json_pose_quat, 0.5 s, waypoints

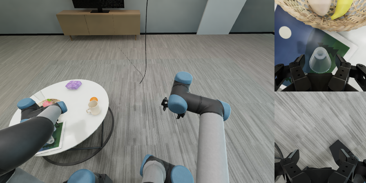R 323 -248 252, -1 -1 -100, -67 -74 1, 85. L 355 614 51, -1 0 -100, 71 -70 0, 66. Camera -90 -20 881, 70 -2 -72, -3 -100 0
{"right": {"position": [0.323, -0.248, 0.252], "rotation": [0.005, 0.933, -0.361, -0.003], "gripper": 0.085}, "left": {"position": [0.355, 0.614, 0.051], "rotation": [0.000, -0.923, -0.386, 0.004], "gripper": 0.066}}

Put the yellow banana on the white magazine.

{"left": {"position": [0.361, 0.617, 0.091], "rotation": [0.001, -0.921, -0.390, 0.004], "gripper": 0.085}}
